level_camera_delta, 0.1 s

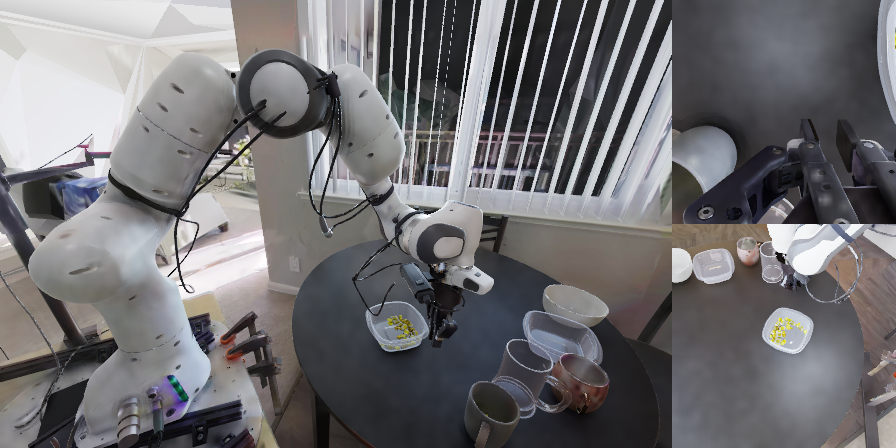R 243 540 500, -10 98 -15, 0 15 99, 21. Camera 663, 0 41 91, 100 1 0

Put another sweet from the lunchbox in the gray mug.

R461506543488514498501
